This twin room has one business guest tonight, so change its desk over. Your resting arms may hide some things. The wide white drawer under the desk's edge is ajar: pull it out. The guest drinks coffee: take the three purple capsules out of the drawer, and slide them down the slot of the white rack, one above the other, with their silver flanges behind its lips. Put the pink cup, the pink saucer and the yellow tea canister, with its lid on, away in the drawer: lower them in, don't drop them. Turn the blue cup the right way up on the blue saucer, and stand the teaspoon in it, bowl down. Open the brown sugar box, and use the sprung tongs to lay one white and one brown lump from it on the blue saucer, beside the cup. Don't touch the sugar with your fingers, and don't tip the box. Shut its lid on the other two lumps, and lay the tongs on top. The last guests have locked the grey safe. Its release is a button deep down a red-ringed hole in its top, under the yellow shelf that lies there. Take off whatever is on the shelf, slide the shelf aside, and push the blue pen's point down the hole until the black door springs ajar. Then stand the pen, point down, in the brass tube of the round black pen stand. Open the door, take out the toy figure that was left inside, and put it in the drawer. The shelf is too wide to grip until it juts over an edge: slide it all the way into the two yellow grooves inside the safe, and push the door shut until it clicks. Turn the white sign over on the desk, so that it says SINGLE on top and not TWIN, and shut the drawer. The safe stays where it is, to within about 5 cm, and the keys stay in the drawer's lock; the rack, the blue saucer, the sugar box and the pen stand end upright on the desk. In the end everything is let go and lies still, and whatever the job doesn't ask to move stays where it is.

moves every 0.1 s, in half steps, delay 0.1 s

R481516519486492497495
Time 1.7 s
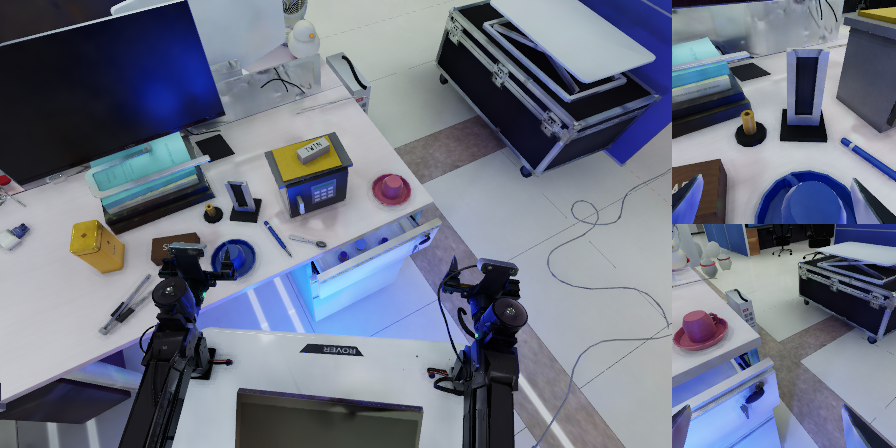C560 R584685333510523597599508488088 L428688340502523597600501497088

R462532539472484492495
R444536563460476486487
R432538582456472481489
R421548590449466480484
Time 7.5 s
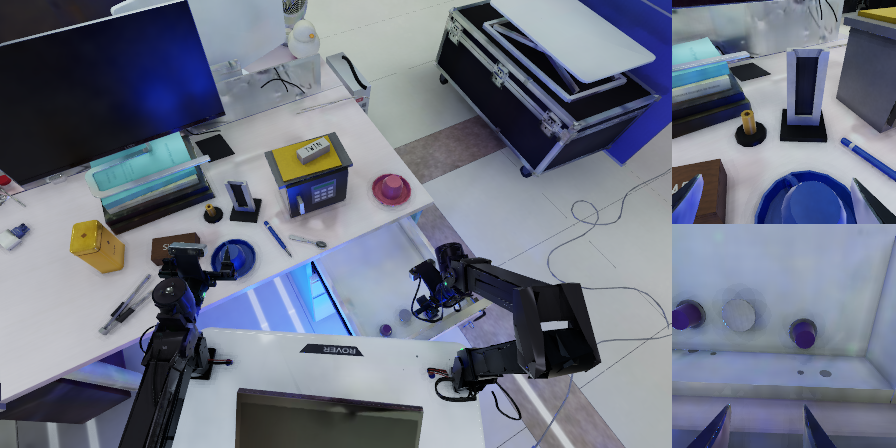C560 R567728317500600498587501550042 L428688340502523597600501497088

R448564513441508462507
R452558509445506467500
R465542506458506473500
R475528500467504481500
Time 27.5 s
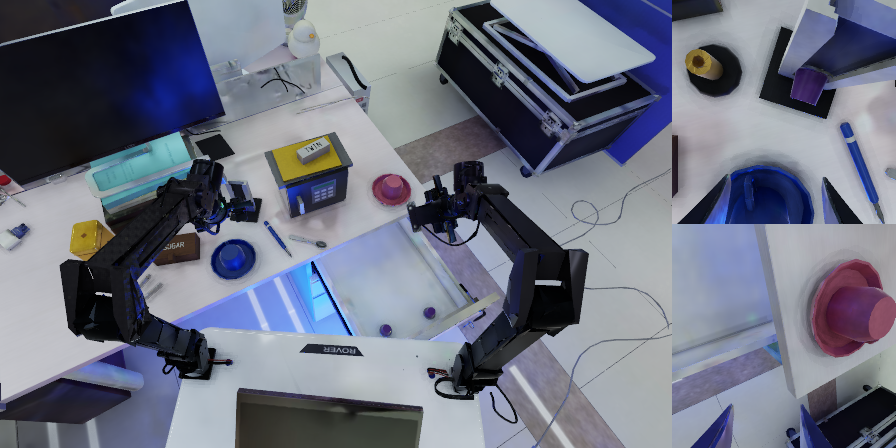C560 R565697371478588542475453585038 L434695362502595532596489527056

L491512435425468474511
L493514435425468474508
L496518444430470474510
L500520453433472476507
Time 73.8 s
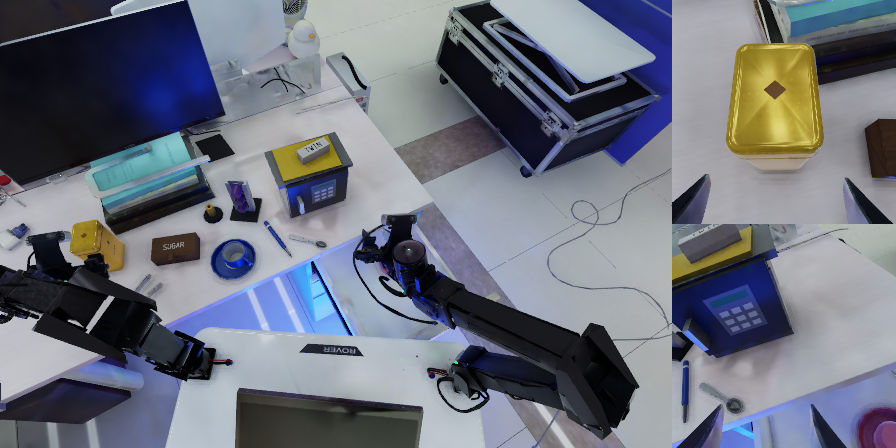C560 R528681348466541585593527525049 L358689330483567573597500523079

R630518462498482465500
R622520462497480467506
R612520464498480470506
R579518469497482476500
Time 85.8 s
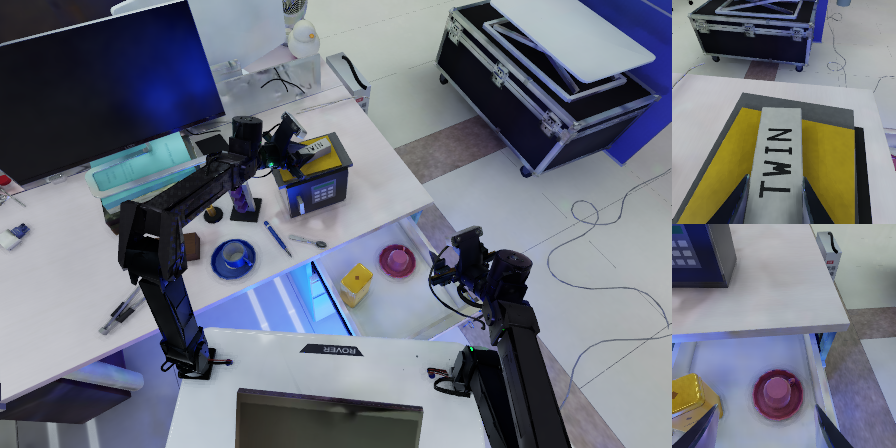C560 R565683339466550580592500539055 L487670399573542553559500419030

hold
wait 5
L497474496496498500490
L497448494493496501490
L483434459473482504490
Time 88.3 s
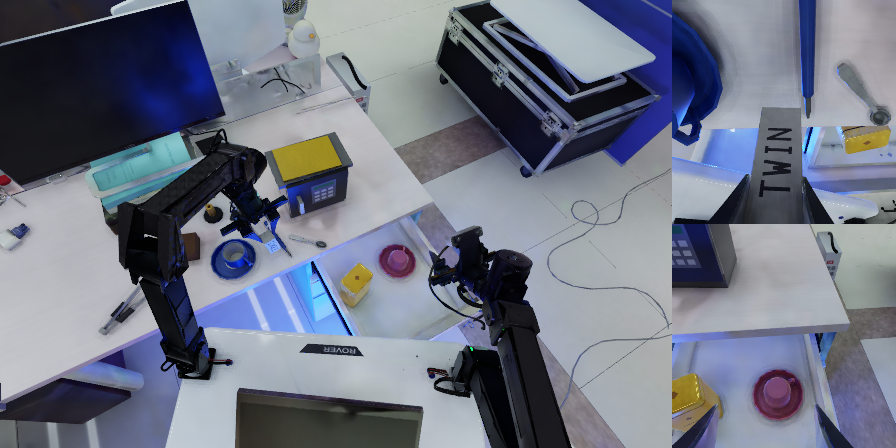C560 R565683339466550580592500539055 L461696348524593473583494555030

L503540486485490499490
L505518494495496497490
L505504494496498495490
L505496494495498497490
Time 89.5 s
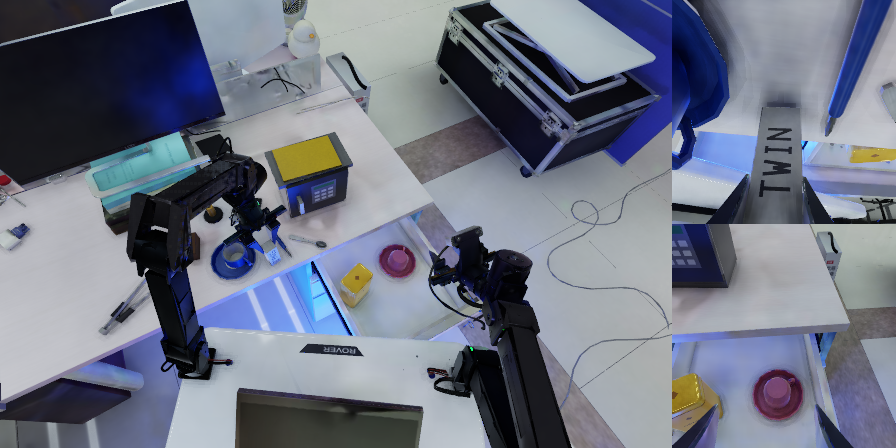C560 R565683339466550580592500539055 L461703345526590466579501562030

L500498500500500500516
L500500500500500500516
L499502502513500509511
L498506504527500521500
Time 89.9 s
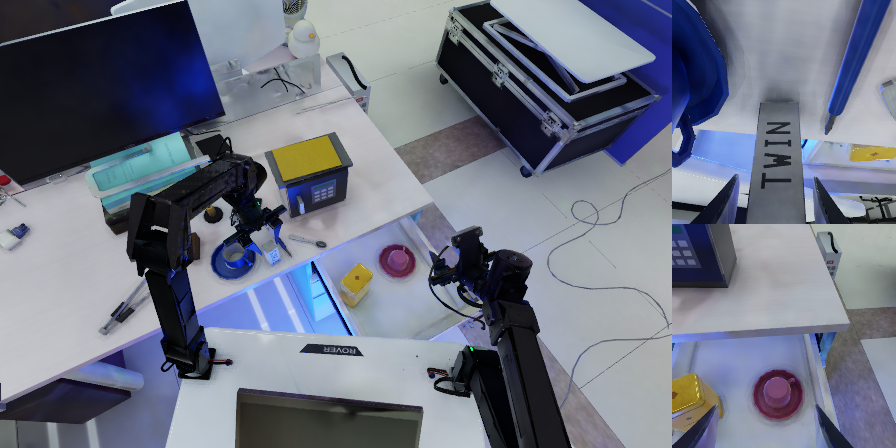C560 R565683339466550580592500539055 L461703345526590466579501562044

L499506506547500536500
L498508512558498544500
L496510516571496551500
L493508521578494557500
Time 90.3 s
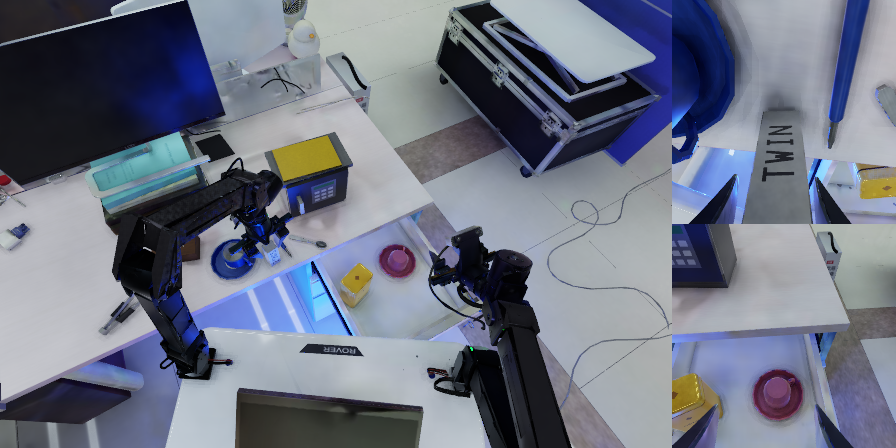C560 R565683339466550580592500539055 L462704343505600491580501560045

L493504521582492559500
L492502523585492558500
L493498521586492556500
L493494521587492555500
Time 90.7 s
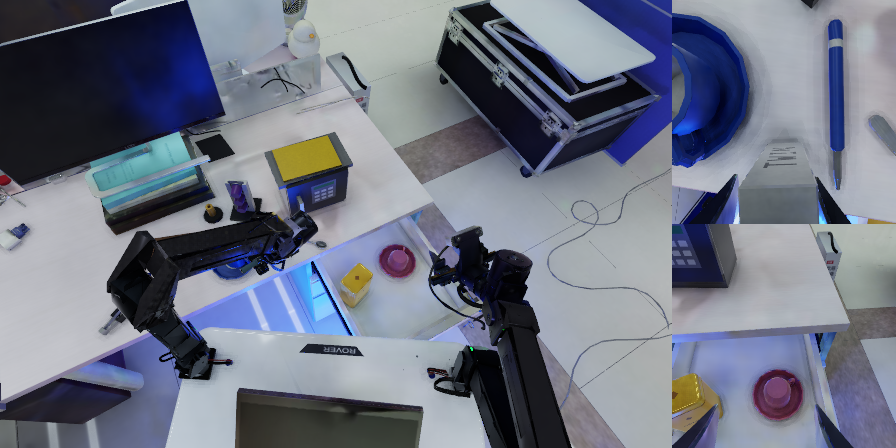C560 R565683339466550580592500539055 L462707343469587537580503560045

L493490517578494550500
L494486515570496543500
L493484512556498532500
L495484509543498525500
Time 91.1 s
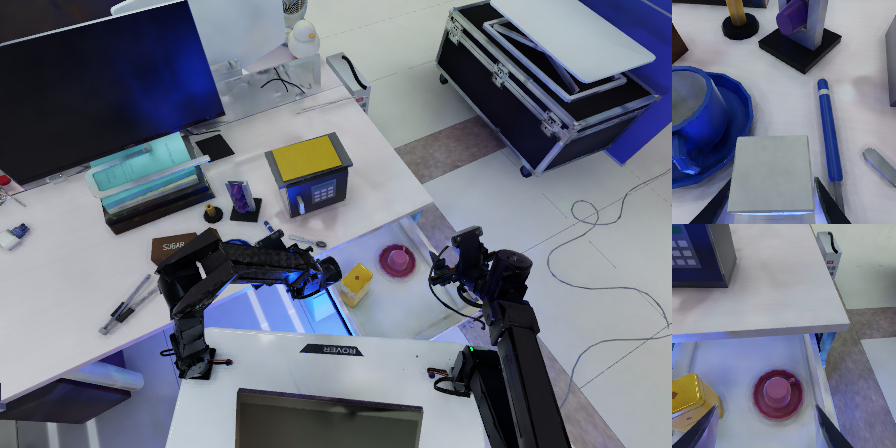C560 R565683339466550580592500539055 L461708345446551567579503562045

L498484508527500512473
L498486508515502506473
L499488506510502503485
L501488507510502503489
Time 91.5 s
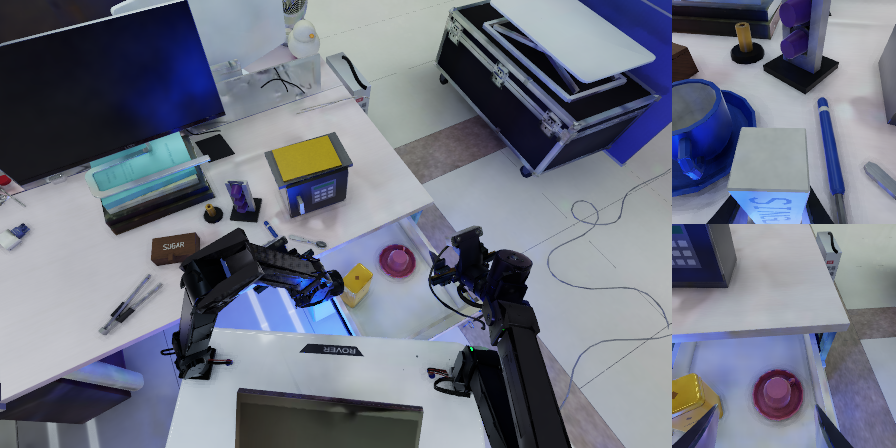C560 R565683339466550580592500539055 L461707345442539571578501563030

L501488507508502502489
L501488507507504504489
L502490505507502504490
L500492504
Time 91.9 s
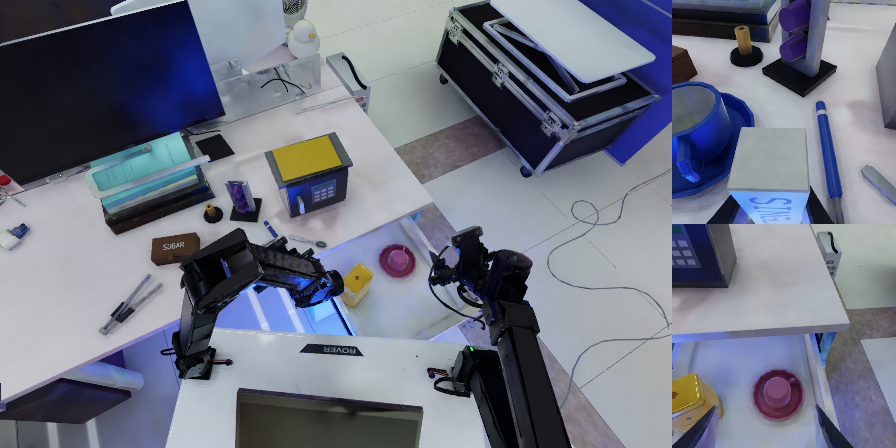C560 R565683339466550580592500539055 L461707345442538572578500563030

L499494502
hold
hold
hold
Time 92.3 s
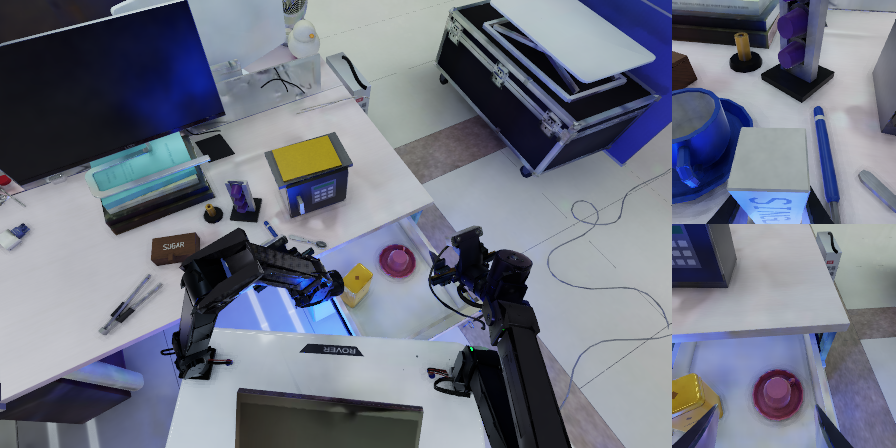C560 R565683339466550580592500539055 L461706346442536573578500562030

hold
L493474501496500495490
L484446501491498491490
L465414498480496478490
L446402494470494471490
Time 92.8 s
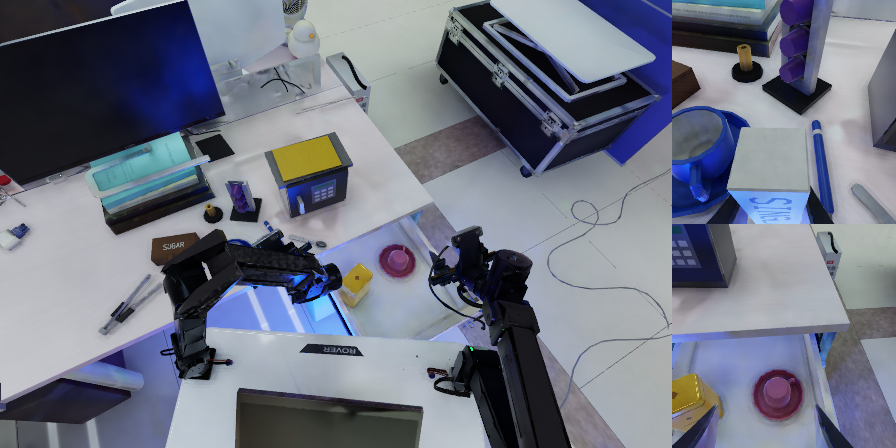C560 R565683339466550580592500539055 L459698346443540572578496563030

L421408495462494464490
L407424492458494464490
L391458492458496464490
L384486493460500463490
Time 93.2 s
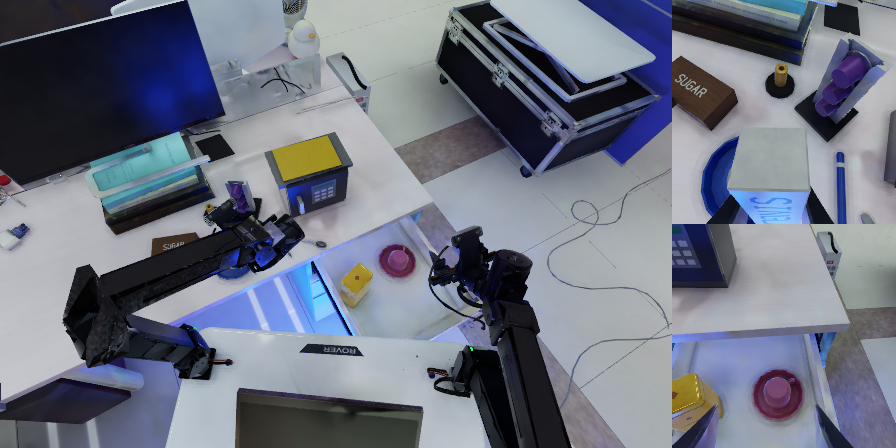C560 R565683339466550580592500539055 L441680346450565557570492571030

L380504496463504463490
L386506501467506460490
L389506505470506459490
L390500508474508459490
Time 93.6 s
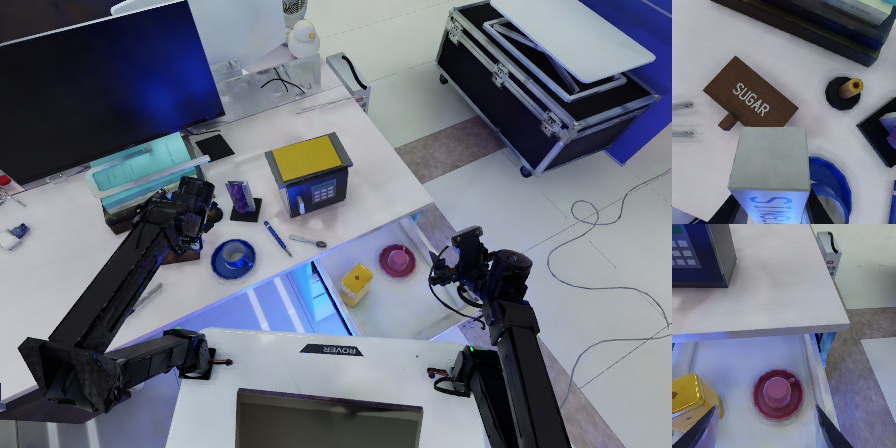C560 R565683339466550580592500539055 L414679344464586535562495578030

L388500507474508459490
L387500508476506460490
L387508508477504458490
L387516508476502456490
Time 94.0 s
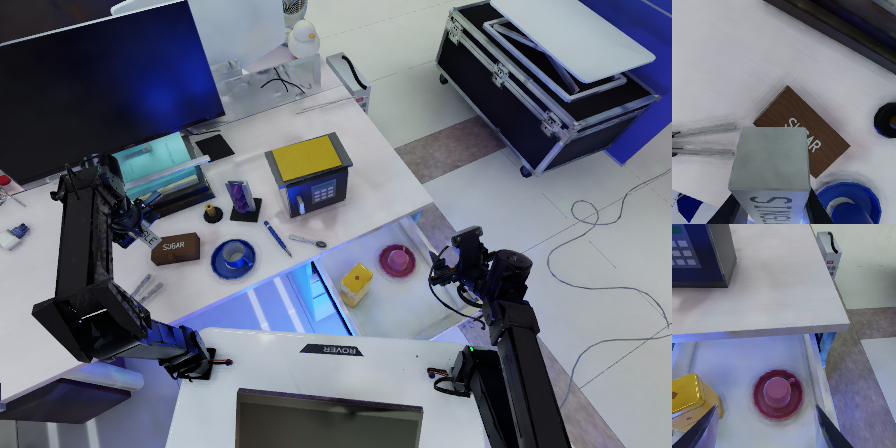C560 R565683339466550580592500539055 L388680344485598514557497582030

L401548507475500453490
L417576504473498452490
L444598504474496455490
L458606507477494458490
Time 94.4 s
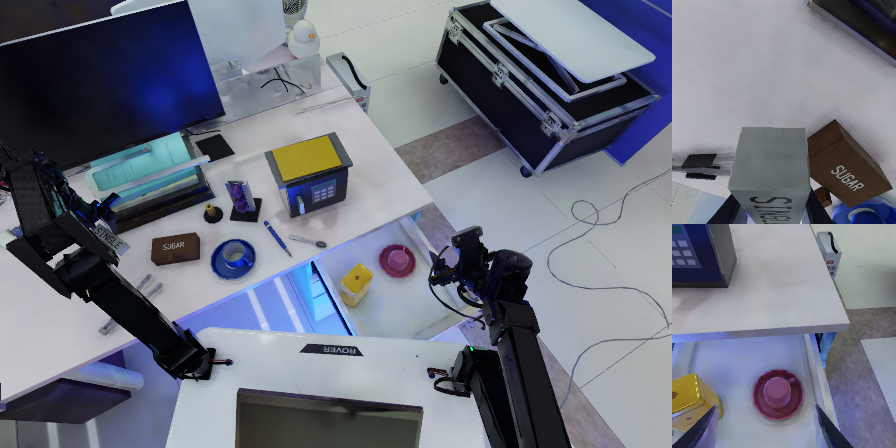C560 R565683339466550580592500539055 L366692343511599492553501585030

L475590509485496467490
L486574509493496474490
L499550511501496485490
L505542512505498491490
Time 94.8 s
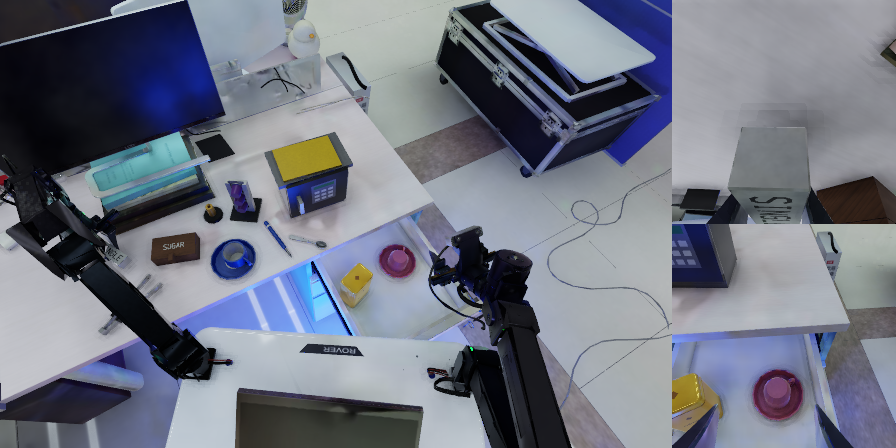C560 R565683339466550580592500539055 L360710342528594478551505586030

L506522514507498495490
L505508516509498496490
L508502515509498496490
L508502515509498496490
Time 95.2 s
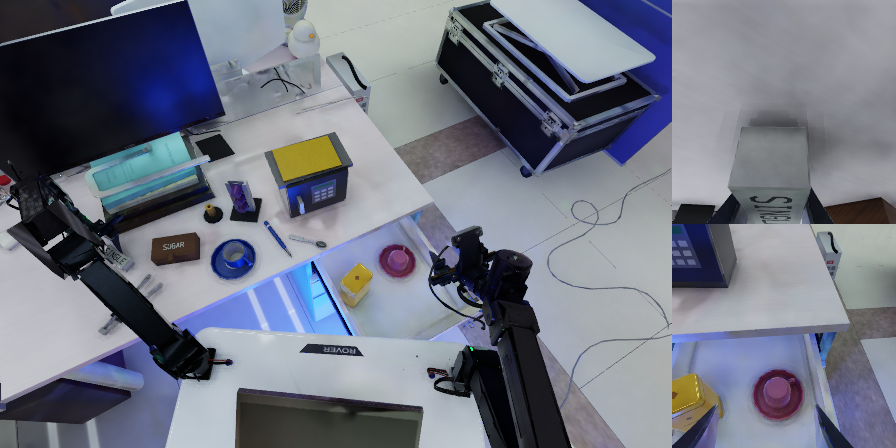C560 R565683339466550580592500539055 L360714342529593478551505586030

L506502514509498496490
L506502514509498496490
L504502514508498497490
L502502510
L501500507
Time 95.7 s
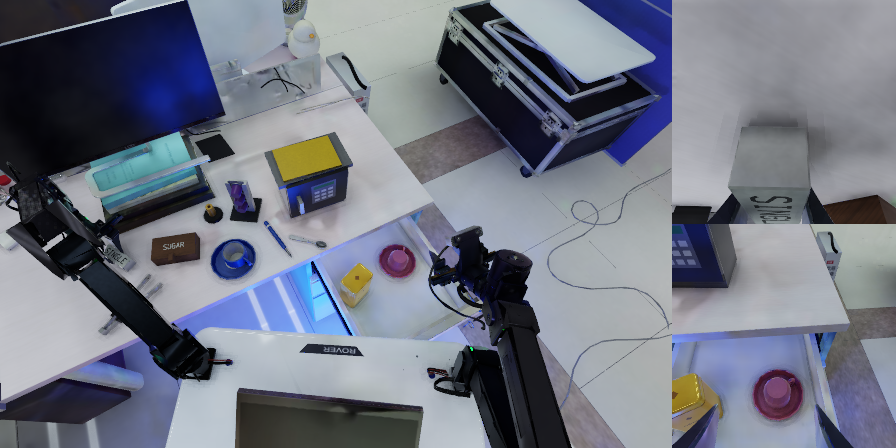C560 R565683339466550580592500539055 L360714342531593480550502587030

L501500507
L499500506
L499500506
L500500504
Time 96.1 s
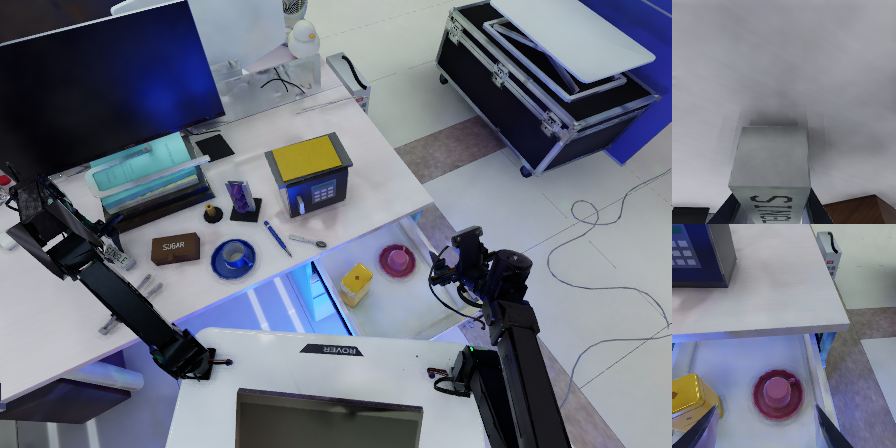C560 R565683339466550580592500539055 L361714343531593481550501587030

hold
hold
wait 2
L497500501500500500515
L497500501500500500515
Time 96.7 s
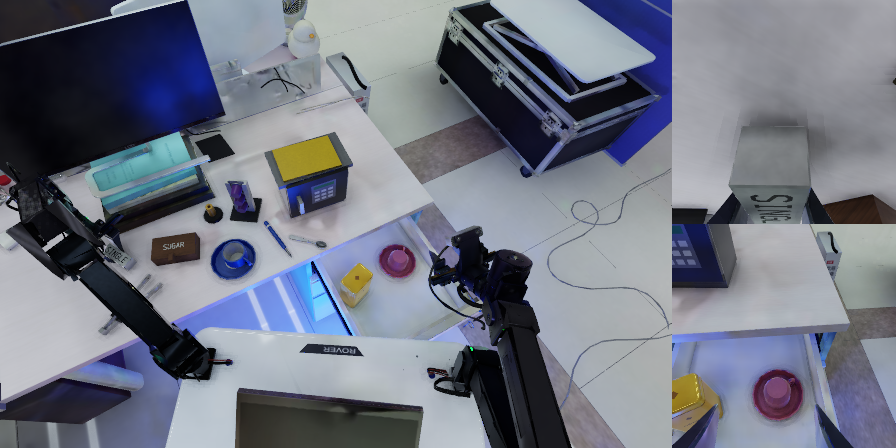C560 R565683339466550580592500539055 L360715344531593482549500587032

L498470495496502498510
L497440489495502497500
L510444451514516512492
L527462410532532526492
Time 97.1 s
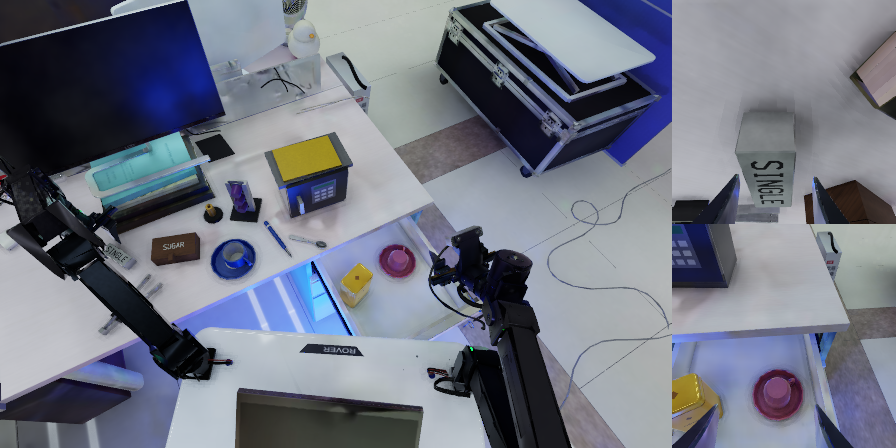C560 R565683339466550580592500539055 L360709344529595485551498586042

L529476402549542539487
L530492409557546546491
L555502434555548545487
L572500459555548545491
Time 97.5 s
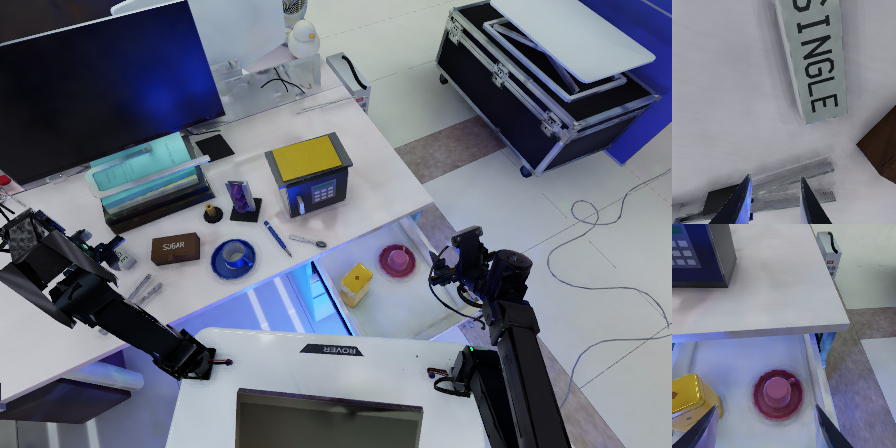C560 R565683339466550580592500539055 L370704325507599510571488570026

L586506500557548546487
L590514527557548546490
L584520551555544542491
L577520561552540539495
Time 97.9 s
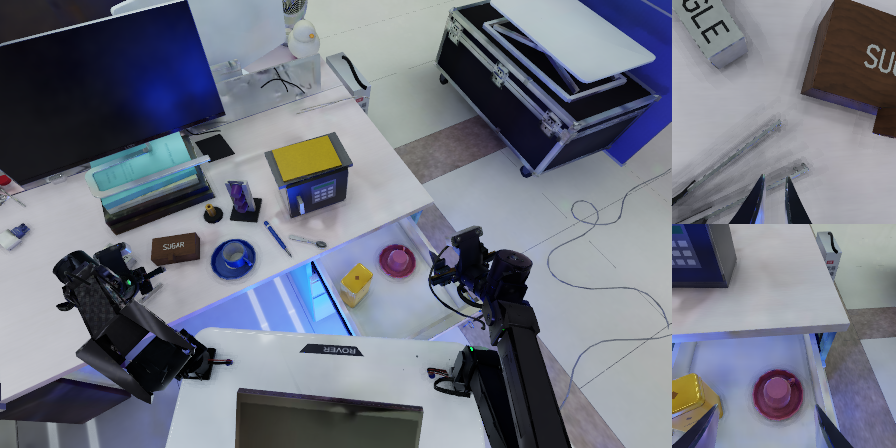C560 R565683339466550580592500539055 L389707324489588546591490540010

L556512552541530530492
L538504540532520521495
L512498524519508512500
L499496511507500504500
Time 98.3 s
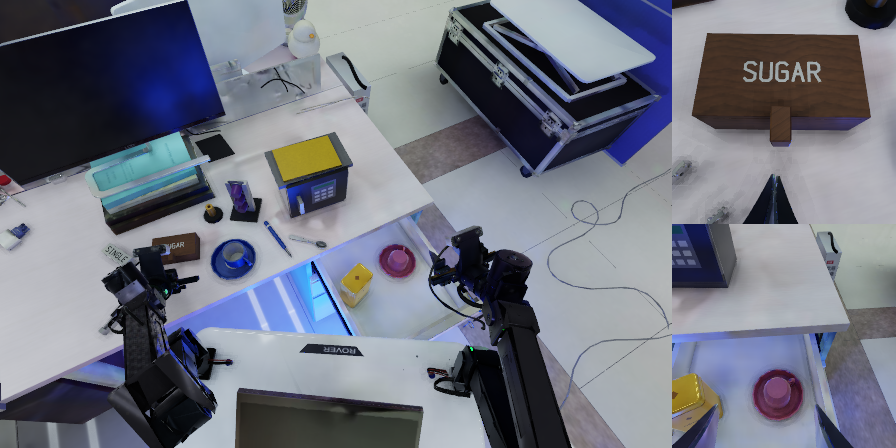C560 R565683339466550580592500539055 L400710332487572568598499520000

L495496504
hold
L496500500
L496500500
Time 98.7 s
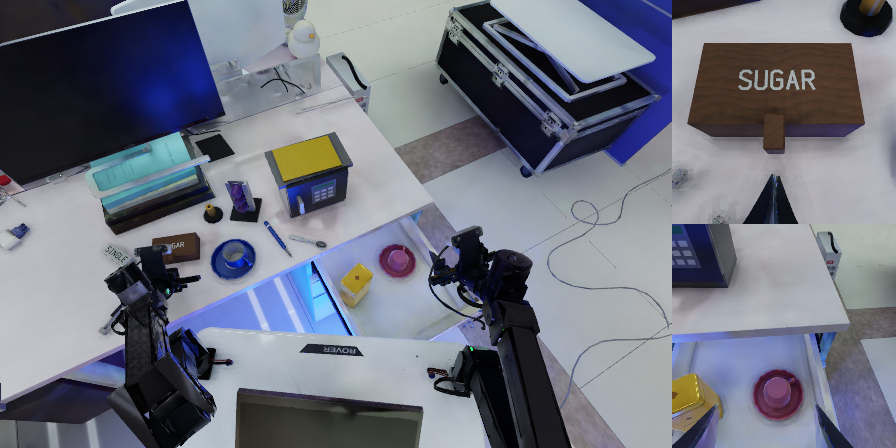C560 R565683339466550580592500539055 L400710333486570570598500520000

L496500500
hold
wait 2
L496508516
L495516531
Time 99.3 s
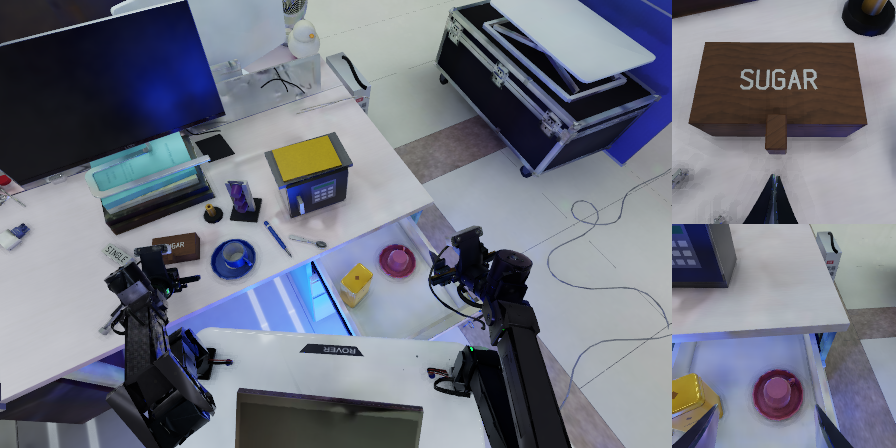C560 R565683339466550580592500539055 L400711333486571569598500520000

L491514534
L490508531
L493492517
L495476504
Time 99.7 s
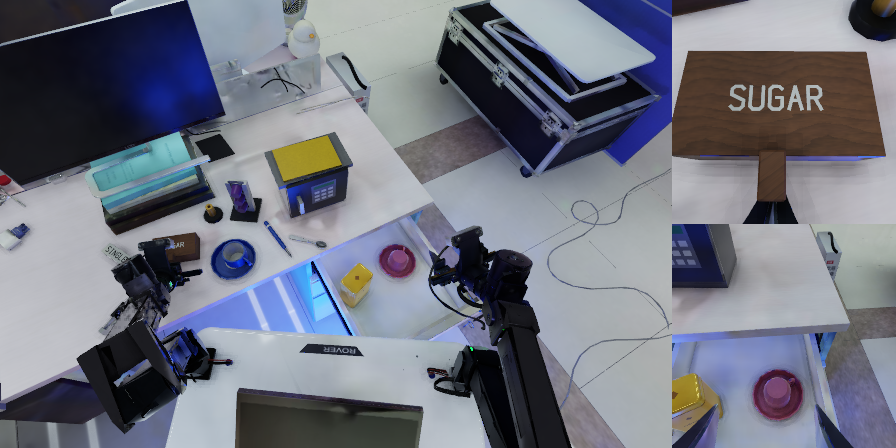C560 R565683339466550580592500539055 L399713338486571569598500520000

L499468497
L503466495
L503460499
L502454505
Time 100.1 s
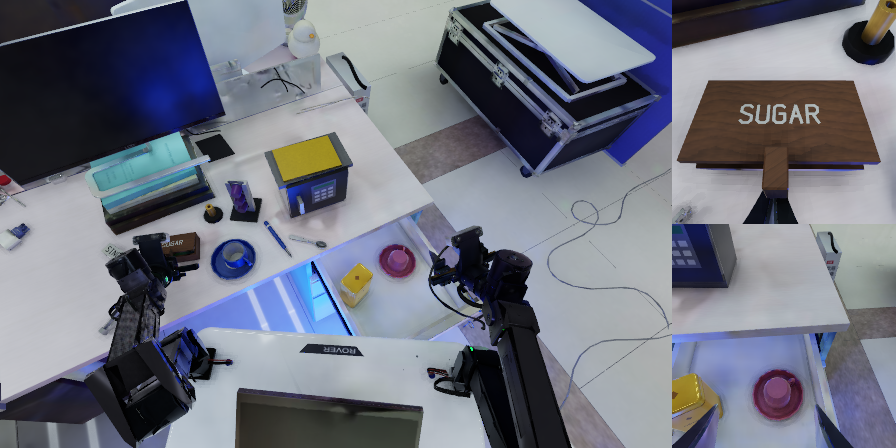C560 R565683339466550580592500539055 L399706339485569570598501520000

L501452516
L500454522
L496460529
L493466535
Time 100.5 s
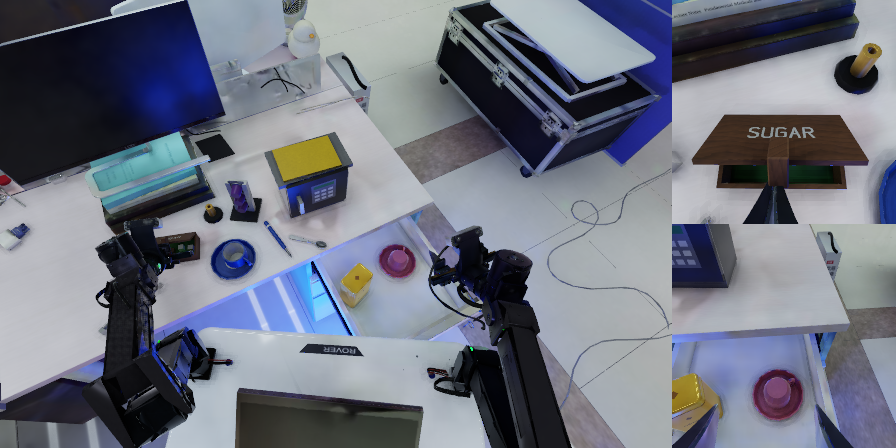C560 R565683339466550580592500539055 L398696344485570570598501520000

L491474543
L491478547
L491486552
L488490553
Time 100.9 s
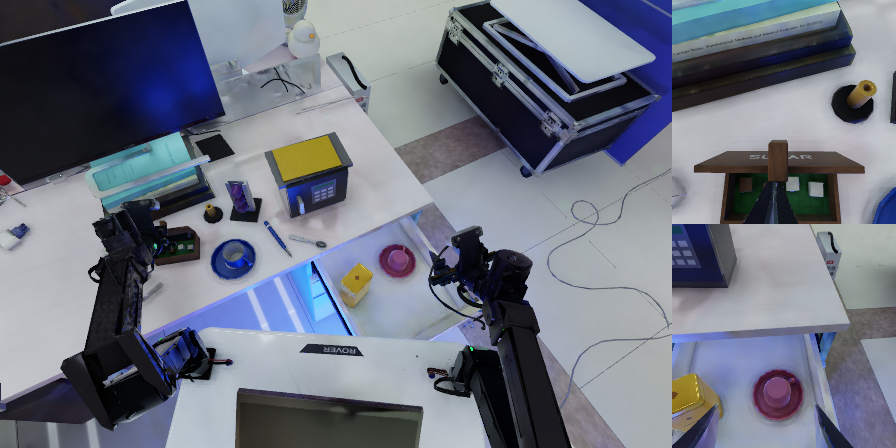C560 R565683339466550580592500539055 L396691352486571569598500520000

L489498542
L492500532
L495500518
L496498507
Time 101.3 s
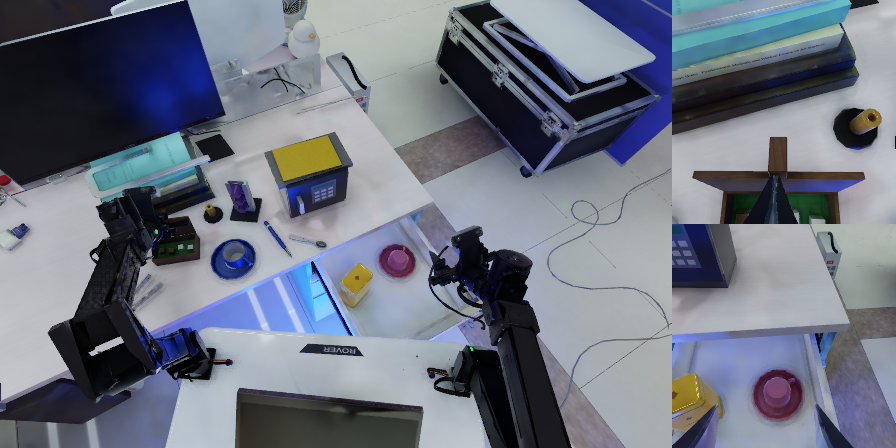C560 R565683339466550580592500539055 L395691360486571569598500520000

L497498501
hold
hold
L500484478502502501514
L501470455502506501506
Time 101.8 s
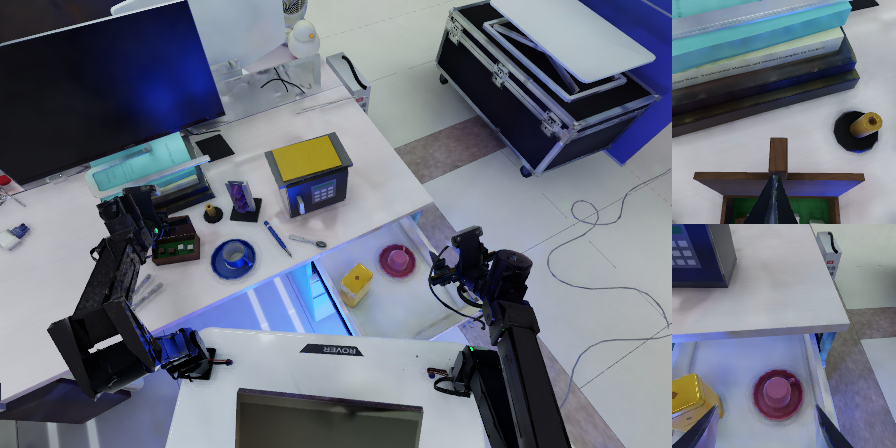C560 R565683339466550580592500539055 L395691360486570569598500520002

L485498422497526501509
L470538398493546501506
L466558385491558500518
L472556386496566500514
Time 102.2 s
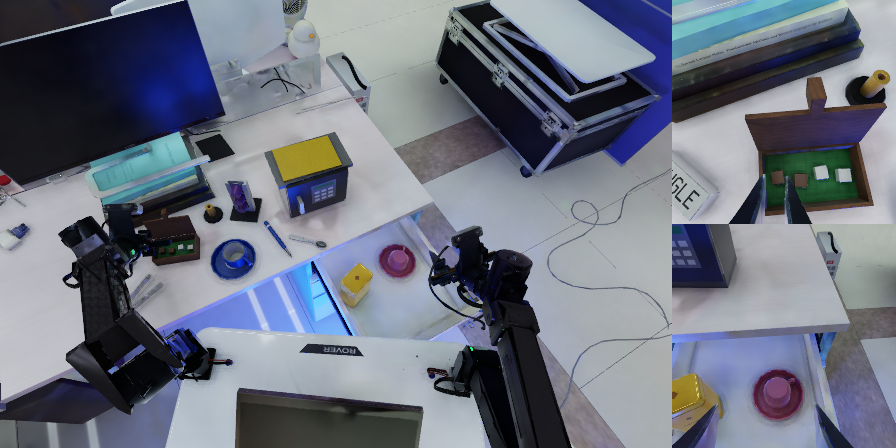C560 R565683339466550580592500539055 L388691345495571570600500507015

L474552387499568502520
L473548389502568501514
L476540395502566501518
L481536402504562500512
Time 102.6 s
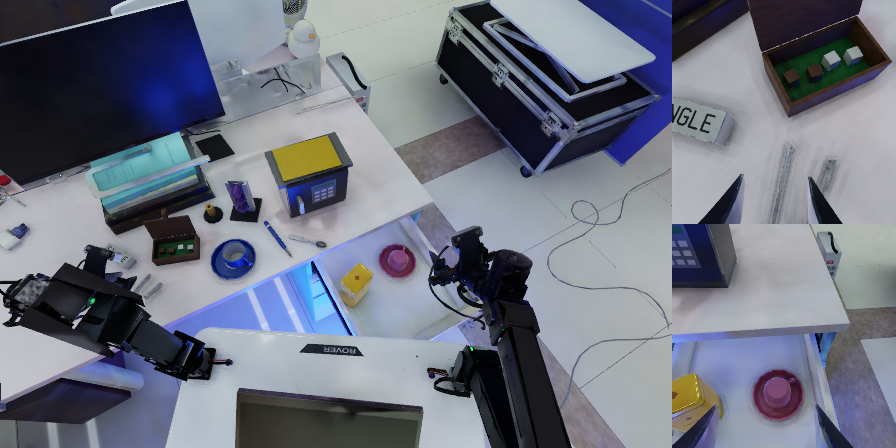C560 R565683339466550580592500539055 L378702323520574564596499471040

L493526424503548499511
L500518444502536496506
L508504472502520496500
L516498490503510495500
